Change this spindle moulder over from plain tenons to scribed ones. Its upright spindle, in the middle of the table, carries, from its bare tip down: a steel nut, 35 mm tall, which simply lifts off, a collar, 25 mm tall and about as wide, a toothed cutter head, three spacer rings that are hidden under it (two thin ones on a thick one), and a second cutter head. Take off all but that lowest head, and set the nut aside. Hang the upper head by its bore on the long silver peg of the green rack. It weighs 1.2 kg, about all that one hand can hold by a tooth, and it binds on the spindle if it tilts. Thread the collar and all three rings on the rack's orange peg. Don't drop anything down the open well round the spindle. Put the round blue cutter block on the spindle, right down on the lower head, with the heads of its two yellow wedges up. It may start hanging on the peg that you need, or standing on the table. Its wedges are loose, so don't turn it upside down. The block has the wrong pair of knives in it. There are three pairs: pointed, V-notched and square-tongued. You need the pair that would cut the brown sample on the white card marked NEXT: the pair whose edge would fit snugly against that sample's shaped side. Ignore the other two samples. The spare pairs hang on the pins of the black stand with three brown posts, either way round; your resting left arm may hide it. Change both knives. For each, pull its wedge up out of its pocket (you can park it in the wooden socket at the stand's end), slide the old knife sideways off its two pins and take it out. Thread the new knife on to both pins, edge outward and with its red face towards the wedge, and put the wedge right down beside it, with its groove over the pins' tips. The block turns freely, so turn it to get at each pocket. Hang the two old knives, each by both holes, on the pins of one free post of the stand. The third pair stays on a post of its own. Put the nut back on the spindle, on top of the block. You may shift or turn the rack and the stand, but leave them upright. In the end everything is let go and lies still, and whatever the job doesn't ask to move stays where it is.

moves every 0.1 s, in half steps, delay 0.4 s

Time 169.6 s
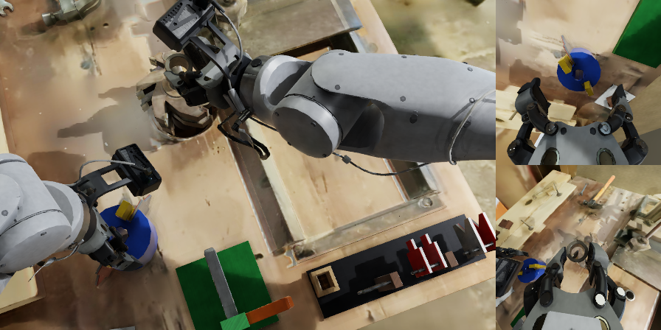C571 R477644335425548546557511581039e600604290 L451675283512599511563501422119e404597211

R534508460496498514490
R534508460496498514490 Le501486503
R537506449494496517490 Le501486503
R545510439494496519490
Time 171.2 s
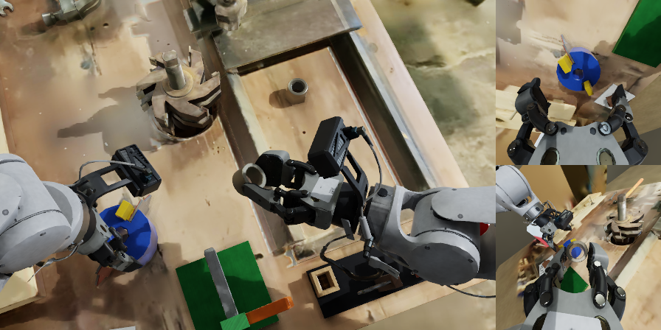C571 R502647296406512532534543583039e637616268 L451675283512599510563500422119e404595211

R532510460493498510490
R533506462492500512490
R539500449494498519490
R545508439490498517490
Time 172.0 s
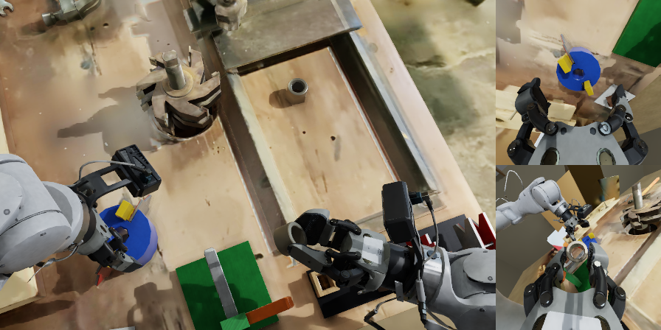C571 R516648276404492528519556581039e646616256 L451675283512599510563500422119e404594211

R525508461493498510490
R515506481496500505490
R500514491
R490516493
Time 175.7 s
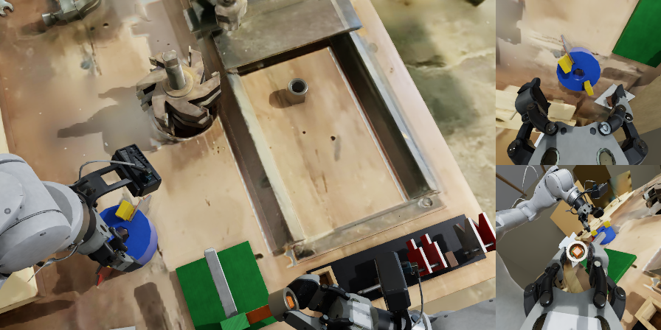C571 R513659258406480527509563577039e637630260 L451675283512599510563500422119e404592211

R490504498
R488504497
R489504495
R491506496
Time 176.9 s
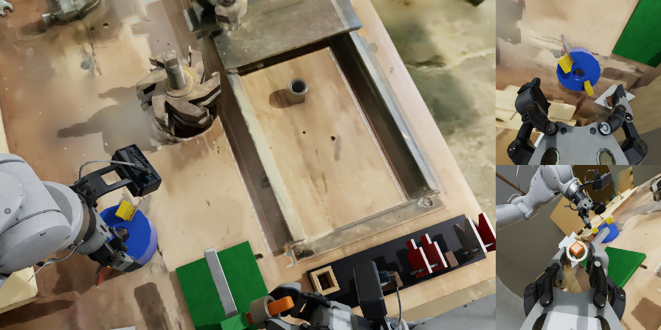C571 R507663256406480527509563577039e632636262 L451675283512599510563500422119e404592211

hold
hold
R500500500499500502514 L499500511498490486494
R500500500499500502512 L500500524496480474494
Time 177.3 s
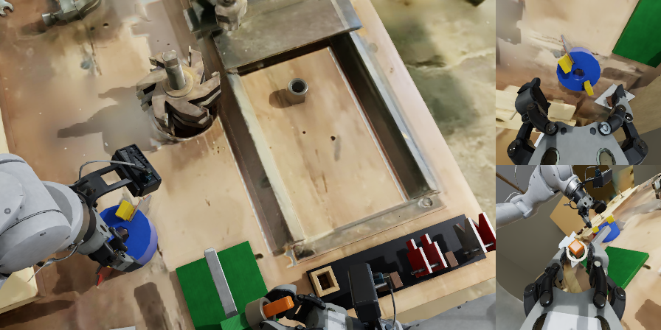C571 R505664255406480527508563577039e630638263 L451675283512599510563500422119e404592211

R498500499500500500510 L492502532496474470489
L494502528496474470492
L494502528496472470489
L494502528494472469492
L493502530494474469489
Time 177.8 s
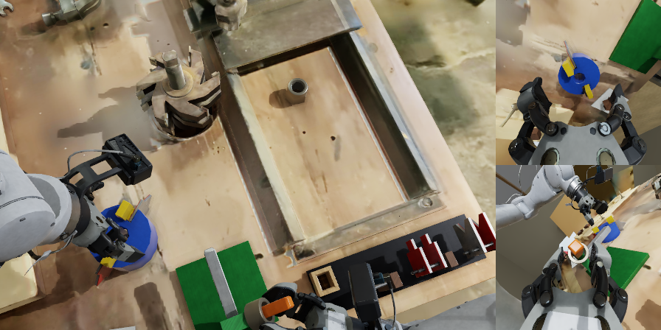C571 R505664255406480527508564577049e630638263 L452675286523597510569491428113e404593211

L493502530496474470492
R524486509 L495504524496478474489
R548470520 L495504520497482479492
R564464529 L498504519496482480495
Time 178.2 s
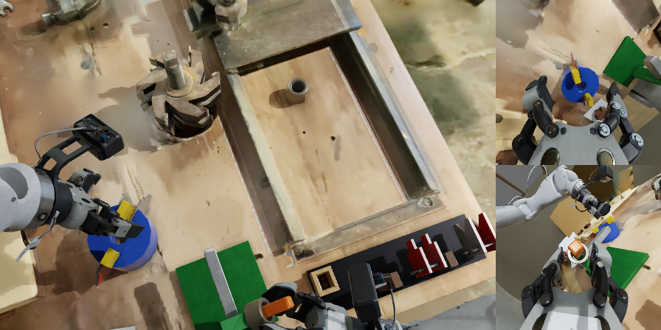C571 R505664255406480527508564577050e630637262 L452675292542590514577472443100e404596211

R560464536498500499500 L498502519497482479492e501526498
R555462543495500498500 L498502519497482479493e501528498
R548462544495502496500 L496504518498484479495
R521468556489504495500 L496504518498484481493
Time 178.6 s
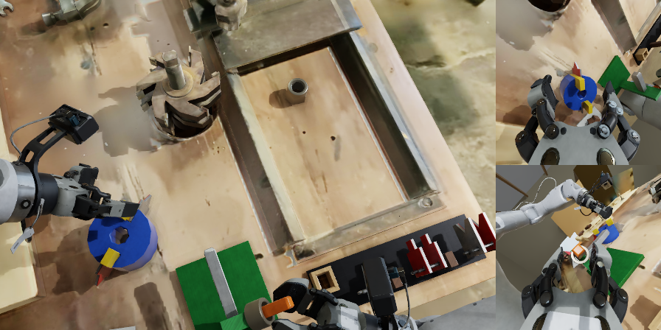C571 R511660257406479526507564576050e635632261 L451674297555581519578457455088e404600211

R495472568480504495500 L498504519497482479493
R484468569479502497500 L498502519497482479495
R481474570481502498479 L497504516496484480492
R482482573481502498479 L498502519497484479493
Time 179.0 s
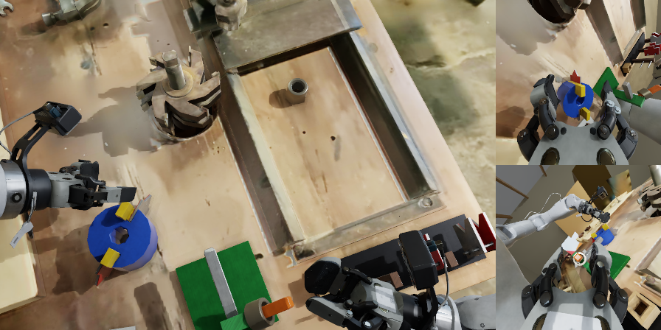C571 R520653264405483527508569572050e645620255 L451674301564572525576445466080e404604211

R480486572479502497487 L498502519498484479495
R480494572479502497500 L496504518498482481492
R480500572480502500500 L496504518497482479493
R479504574480502500500 L496504518497482479500
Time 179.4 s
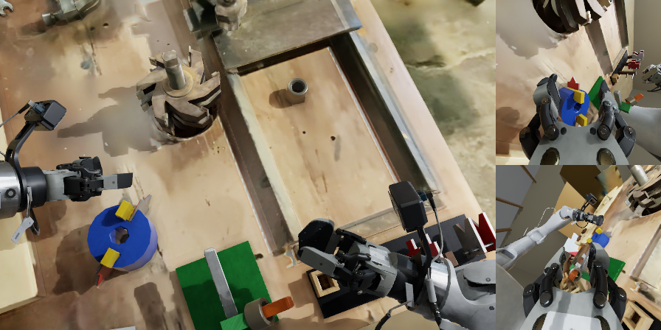C571 R517649278405491531511580559037e646616256 L451674305571563532570433476070e405607211

R480510572480502500500 L496506518496484480493
R480514572480502500500 L499504517497484479493
R481520570481502498500 L498502519498482479495
R481522570482502501500 L497504516498482481492
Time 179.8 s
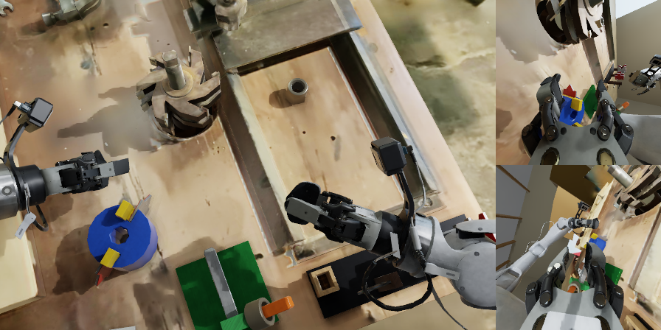C571 R513650292406498533513589544030e643616260 L451674309575552540562423486061e406610211

R482526569482502501500 L499504517496484480493
R483530567480502500500 L498504519497484479500e508530497
R483532567482502501500 L496504518497482479492e509532495
R483536565482502501500 L496504518497482479493
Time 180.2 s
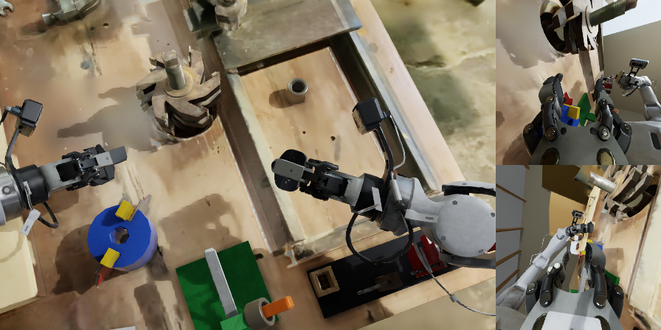C571 R509654305406504534514595529030e638617266 L450673314577542549551414494054e407614211

R483538565482502501500 L496504518497484479495
R484540563482502501500 L498504519497484479493
R485544561484502501500 L498506519497482479493
R484546559484502501500 L500506520496482480495
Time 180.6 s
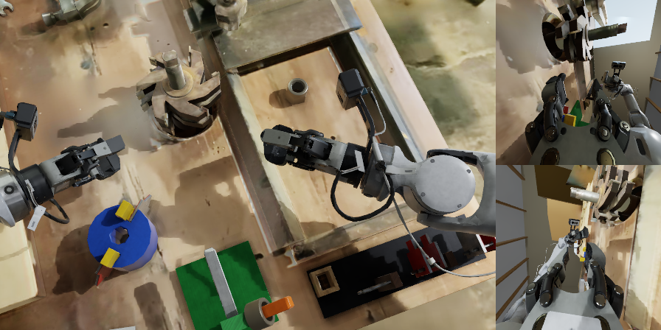C571 R506660318406508534514598515030e632619272 L450673318576531557538407501044e408619211

R474542552487500500500 L507508527498484481493
R466530540491500500500 L514508533498486481494
R466522531 L515508529499488484500
R478516519497500501500 L507506519498492490500
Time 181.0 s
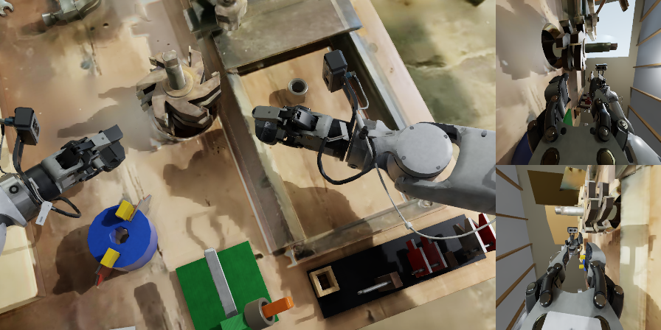C571 R503667329406511533513599503030e625622276 L450673322573522565524403506036e409622211

R481510513 L509508515
R480508511 L512508517
R479504508 L515508516
R484504506 L509506513
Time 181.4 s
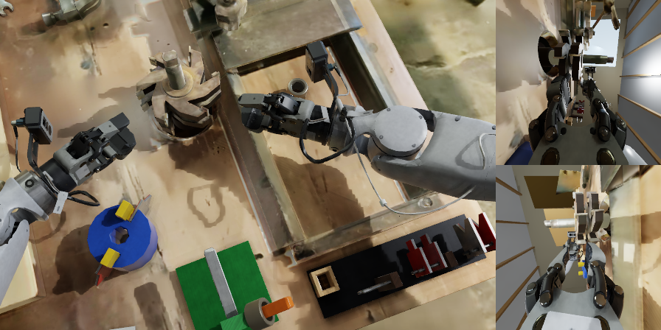C571 R497674337406513533513599496030e615627280 L452674328568514572510401509029e413627214

R489504506 L506504511
R490506507 L507502510
R490504507 L507502510
R490504507 L507504510
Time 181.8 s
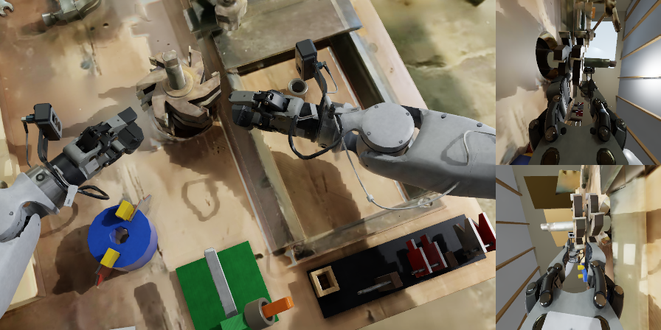C571 R493675339406513532512599496030e611628281 L455675331567513573509401510029e415628216

R491504505 L507504510
R494504504 L505504504
L500502500
hold
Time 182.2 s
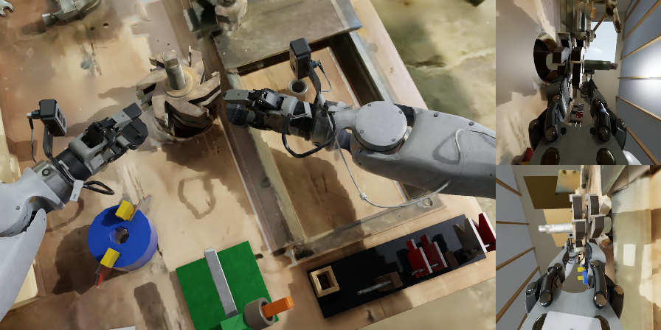C571 R491676340406513532512599496030e609629282 L457675333567513573509401510029e416629218

hold
hold
hold
hold
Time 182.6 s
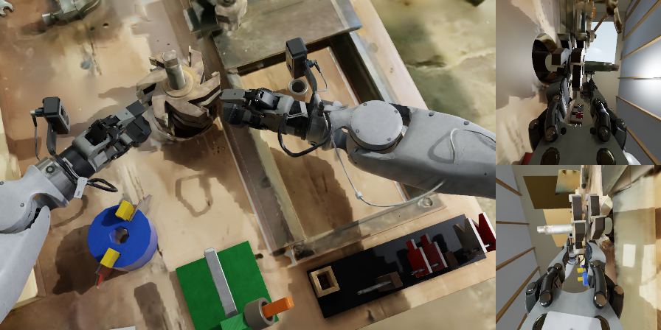C571 R490676340406513532512599496030e607629282 L457676334567513573509401510029e417629219

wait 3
R495500502 L504502506
R487502505 L508504510
R482502505 L513504515
R480502504 L513502515
R482502505 L513502515
R482502505 L511502514
R482502505 L513502515503500499500
R482502505 L513500515
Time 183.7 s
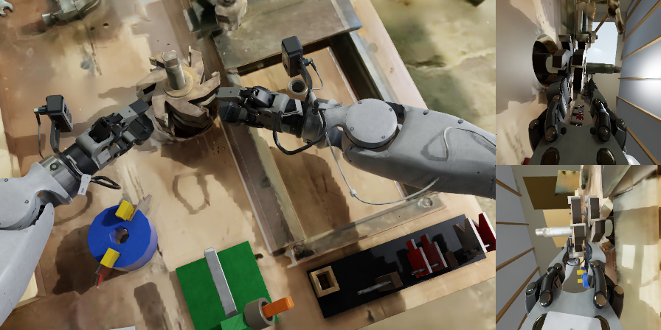C571 R488676342406513533512599496030e605630282 L459677336567514573509401510029e419630221

R482502505501500503500 L514500513
R482502505 L514500513
R482502505 L513498515503500497500
R482500505501500503500 L513498515
